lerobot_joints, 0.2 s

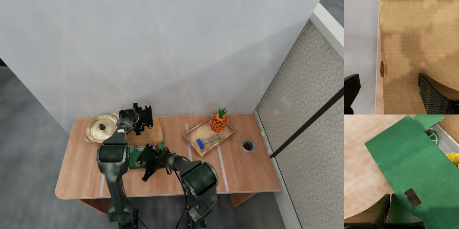R joints 31 94 -34 63 22 -86, 221 80 33, 14 52 -84, 89 -44 -12, 0. L joints -3 113 -77 -11 34 91, 467 116 77, 44 -12 -89, -90 -10 -43, 74. Camera -122 -37 1001, 56 -2 -83, -3 -100 0
{"right_j1.pos": 31.2, "right_j2.pos": 94.1, "right_j3.pos": -34.2, "right_j4.pos": 63.3, "right_j5.pos": 22.3, "right_j6.pos": -85.9, "right_grip.pos": 0, "left_j1.pos": -3.2, "left_j2.pos": 112.6, "left_j3.pos": -77.0, "left_j4.pos": -11.1, "left_j5.pos": 33.6, "left_j6.pos": 91.3, "left_grip.pos": 74}

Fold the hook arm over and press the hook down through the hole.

{"right_j1.pos": 31.2, "right_j2.pos": 94.1, "right_j3.pos": -34.2, "right_j4.pos": 63.2, "right_j5.pos": 22.3, "right_j6.pos": -85.9, "right_grip.pos": 0, "left_j1.pos": -3.0, "left_j2.pos": 116.2, "left_j3.pos": -83.2, "left_j4.pos": -4.7, "left_j5.pos": 46.5, "left_j6.pos": 84.4, "left_grip.pos": 75}
